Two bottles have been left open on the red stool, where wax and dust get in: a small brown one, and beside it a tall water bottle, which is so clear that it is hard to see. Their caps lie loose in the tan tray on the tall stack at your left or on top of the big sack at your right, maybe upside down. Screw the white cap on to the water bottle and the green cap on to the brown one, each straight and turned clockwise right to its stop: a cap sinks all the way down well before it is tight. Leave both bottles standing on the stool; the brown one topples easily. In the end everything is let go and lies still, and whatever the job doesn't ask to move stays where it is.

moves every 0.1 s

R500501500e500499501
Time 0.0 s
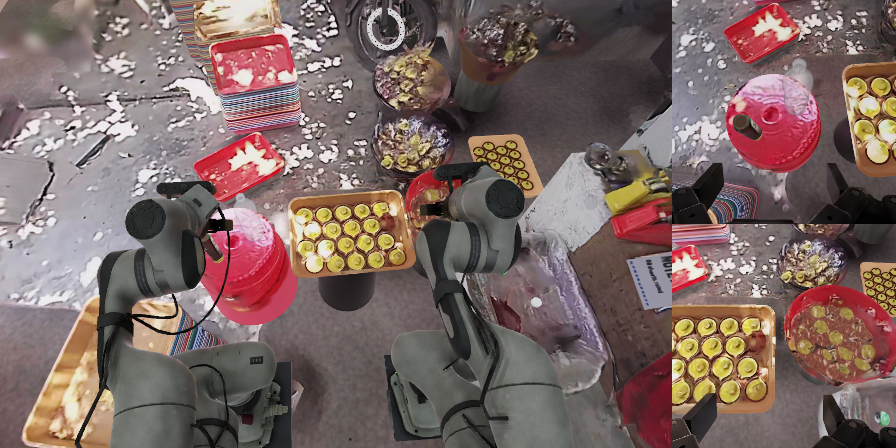C560 R569718387499586551600497507087e565676235 L415722377499588548600499504088e440675228

R501503502499499501500e501496504
R503507504498497502500e501491508
R505511507497495504500e502486513
R507512509496494505500e502482517
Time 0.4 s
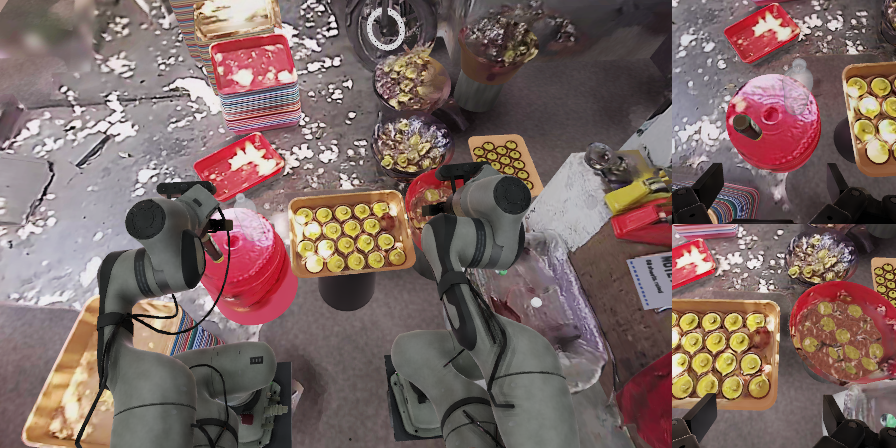C560 R570722389493588548599501512087e566673239 L415722377499588548600499504088e440675228

R509515510496493505500e503480521
R511518511496493506500e503478525
R514522511496493507500e504477528
R518524512496492508500e505476532
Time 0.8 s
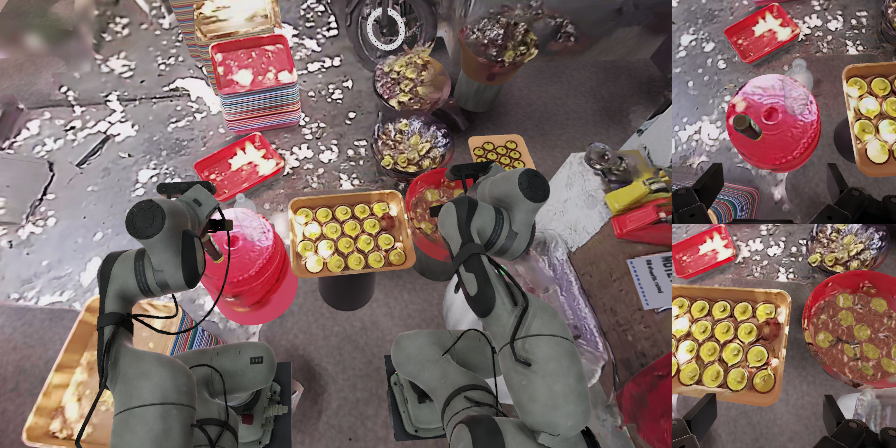C560 R575730393481589541597511522087e567664248 L415722377499588548600499504088e440675228

R522526513497492508500e506476536
R527529512498494508500e506477539
R531533510499495507500e506479540
R535535508500495507500e507481542
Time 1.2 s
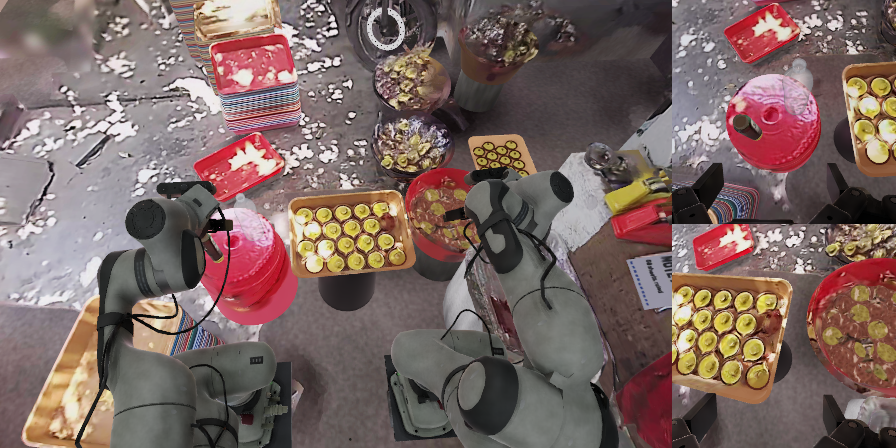C560 R586744396468588536593522530087e570655264 L415722377499588548600499504088e440675228

R539537506501496506500e508483545
R544540502501498505500e508486547
R547541497501499503500e509489546
R550542493502500501500e509492546
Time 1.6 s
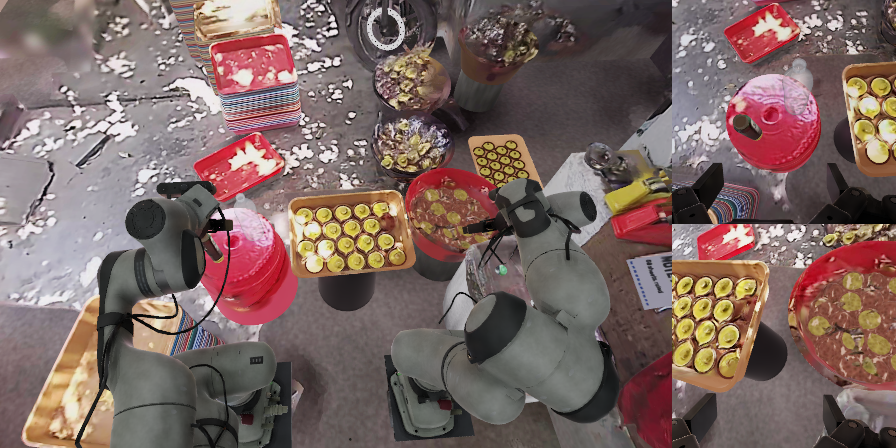C560 R605761395462585535591527533087e573650283 L415722377499588548600499504088e440675228

R553542488502500499500e509495546
R554542482502501497500e509498546
R555540478501501496500e509501545
R555537474501501495500e509503542
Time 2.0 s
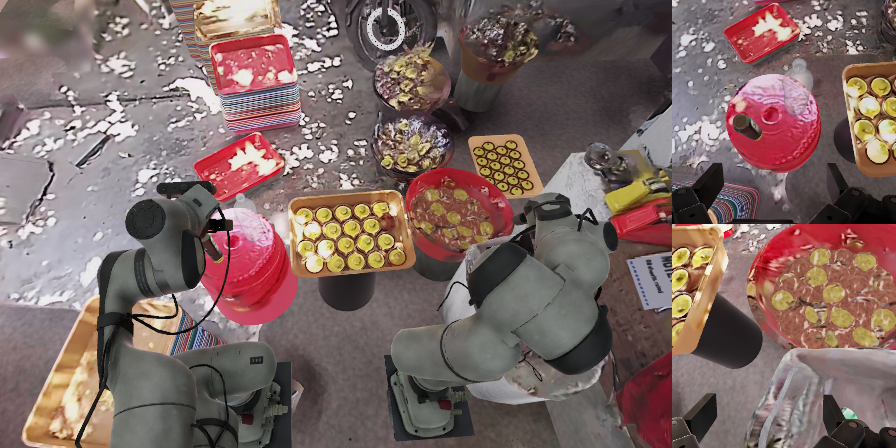C560 R628778387466586537592522532087e577649300 L415722377499588548600499504088e440675228

R554534469500501493500e509505540
R552530466500500492500e508507536
R547525465499500492500e508508533
R545520466499500492500e506508532
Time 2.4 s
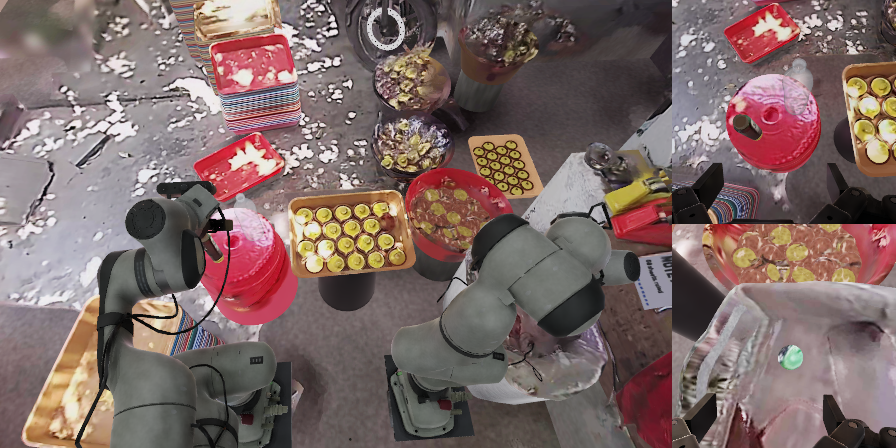C560 R649790372477590536594512531087e581652315 L415722377499588548600499504088e440675228

R540517468498500491500e505509529
R534514468498499492500e505508524
R529509471498499493500e504507519
R523506478498499495500e504506515
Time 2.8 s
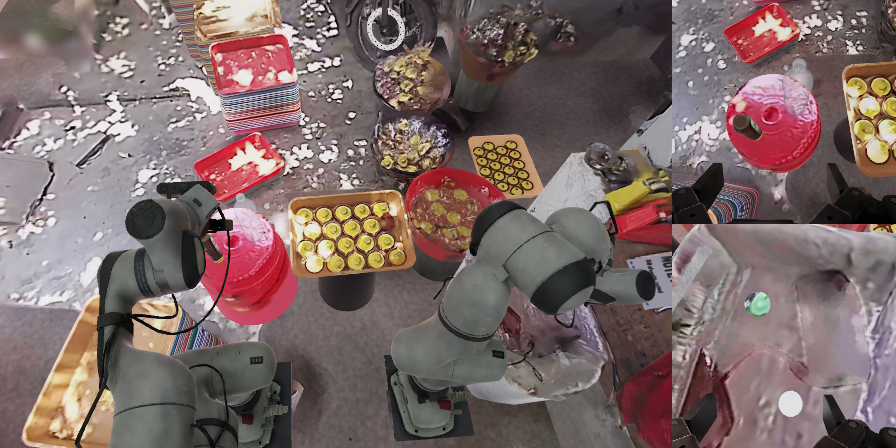C560 R662795359486593533595502532087e582655324 L415722377499588548600499504088e440675228

R516504484499499496500e503505512
R509503492e501503508
R504500497e500501503
hold
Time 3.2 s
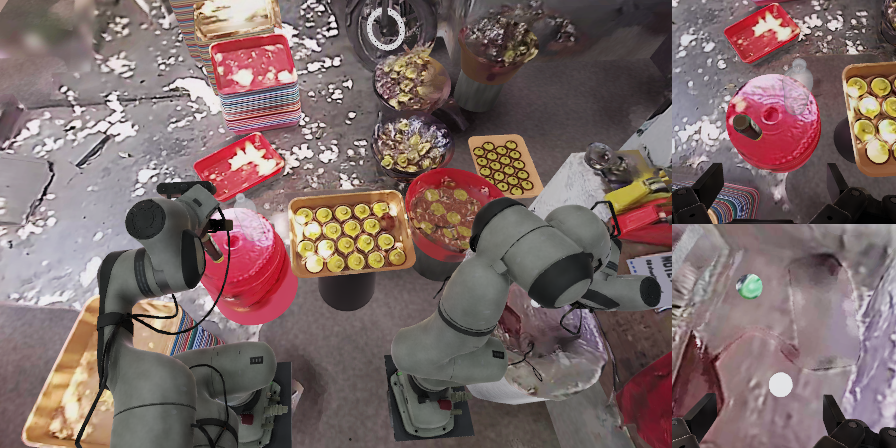C560 R666796355489594533595500532087e583656327 L415722377499588548600499504088e440675228

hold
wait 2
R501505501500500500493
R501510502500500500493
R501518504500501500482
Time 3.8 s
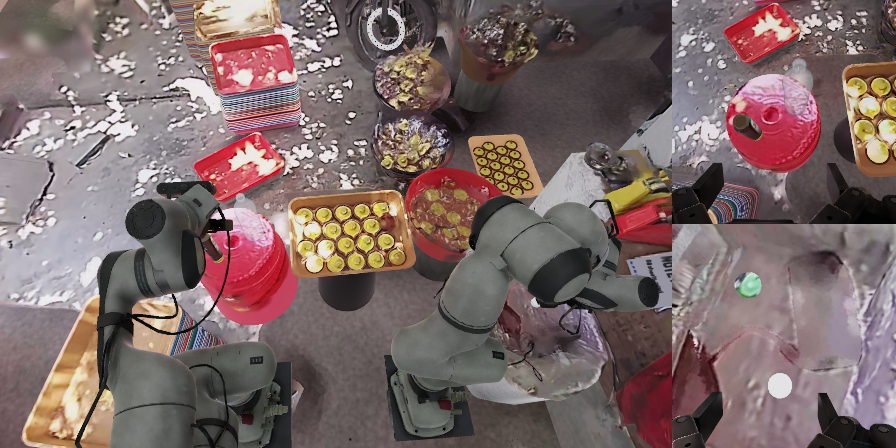C560 R666798356489594533595500532079e584658329 L415722377499588548600499504088e440675228

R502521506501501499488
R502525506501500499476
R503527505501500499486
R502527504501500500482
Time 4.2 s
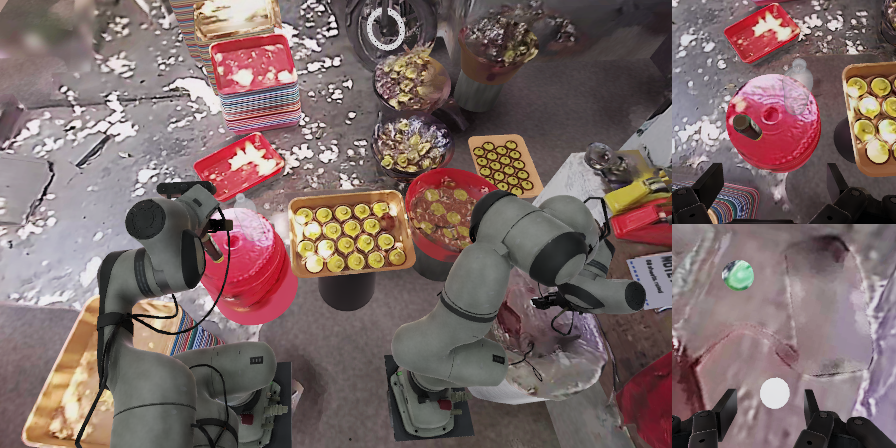C560 R666809358489594533595500532057e588664338 L415722377499588548600499504088e440675228

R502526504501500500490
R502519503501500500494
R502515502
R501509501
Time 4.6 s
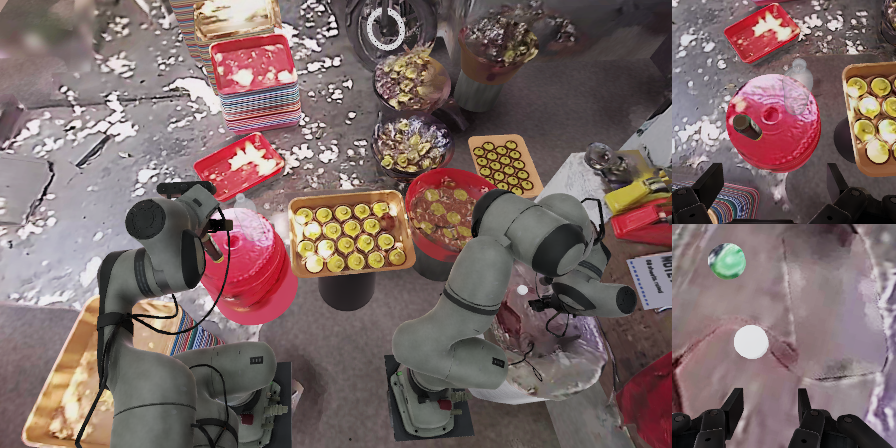C560 R666816358489593534595499532049e591669343 L415722377499588548600499504088e440675228

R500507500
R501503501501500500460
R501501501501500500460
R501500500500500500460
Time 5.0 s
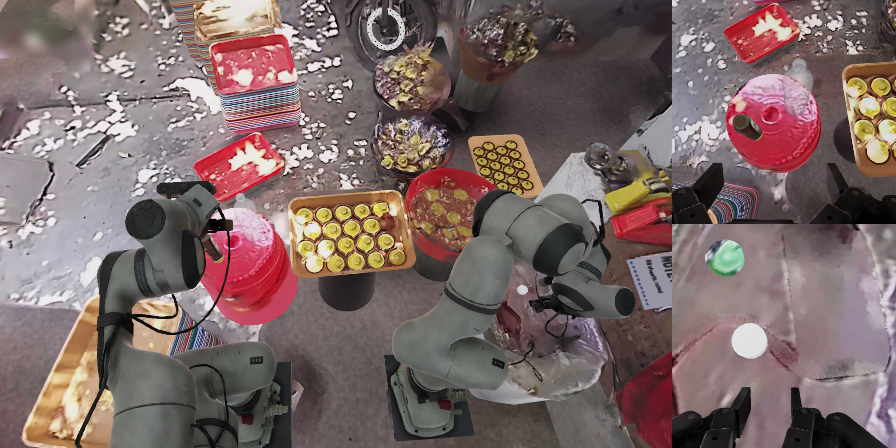C560 R666817358489593535595499532033e592670344 L415722377499588548600499504088e440675228

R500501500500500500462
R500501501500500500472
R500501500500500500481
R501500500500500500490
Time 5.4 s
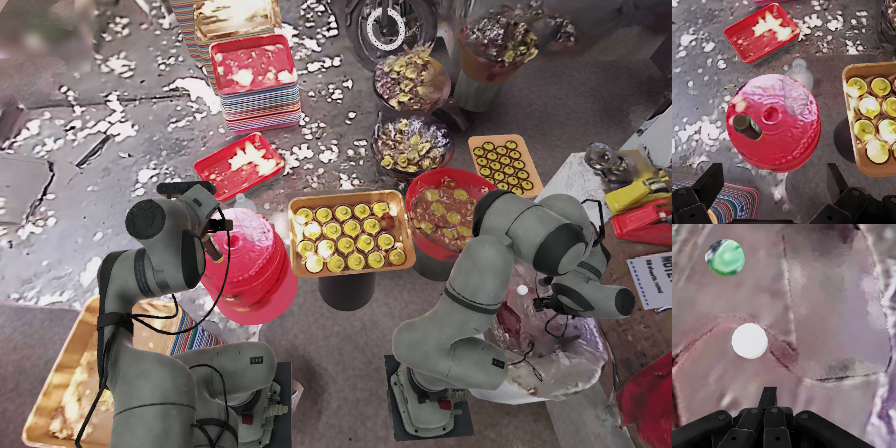C560 R666817358489593534595499532000e592670344 L415722377499588548600499504088e440675228

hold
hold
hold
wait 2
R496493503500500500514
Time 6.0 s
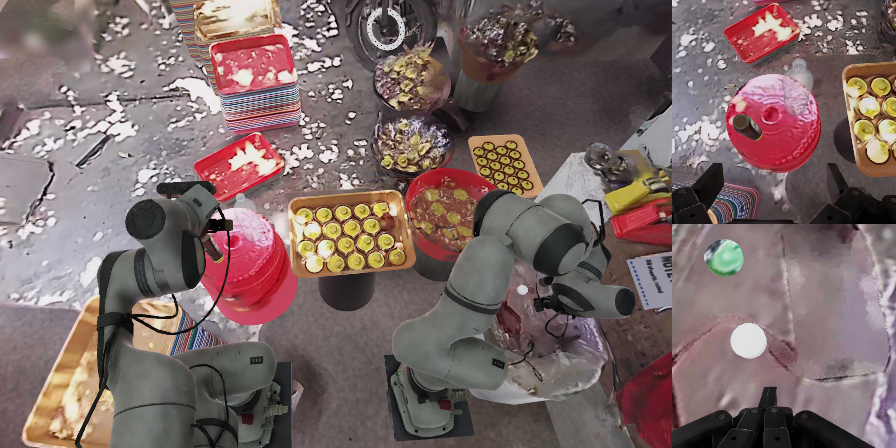C560 R666817359489593535595499532001e592669343 L415722377499588548600499504088e440675228

R494487507500500500508
R489476512499500499521
R486471513499500499512
R484468515499501500529
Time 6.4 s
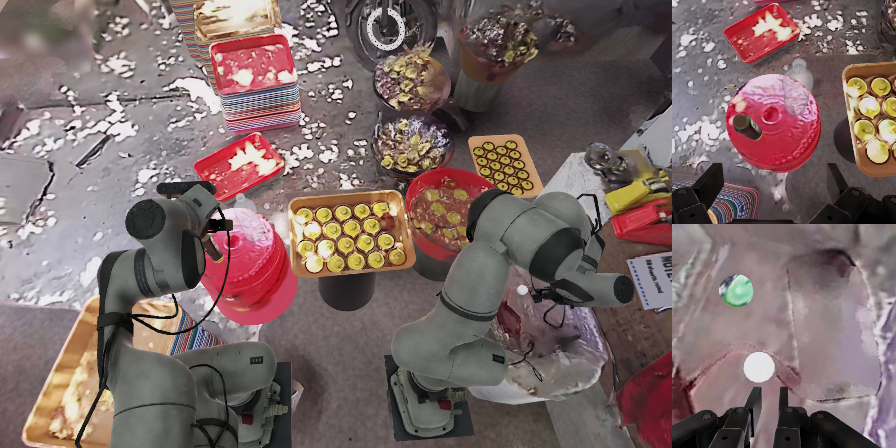C560 R662808364490593534595499532021e586663338 L415722377499588548600499504088e440675228

R484469514500501500520
R487489512499500500527
R488508510499500500521
R495529504499500500512
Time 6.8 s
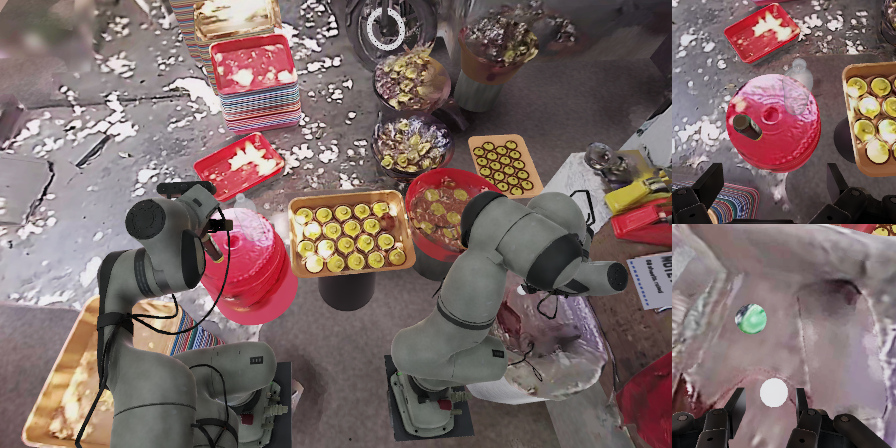C560 R657806369490594533595499532047e582660335 L415722377499588548600499504088e440675228

R500534503
R503528500
R502518501
R501508504
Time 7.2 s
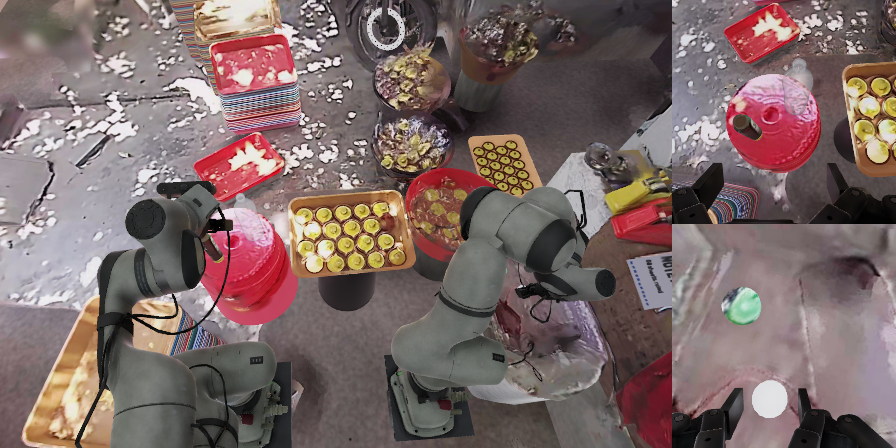C560 R657816369490594533595499532049e585667344 L415722377499588548600499504088e440675228

R500506502
R500504500500500500460
R501501501500500500460
R500500501500500500460
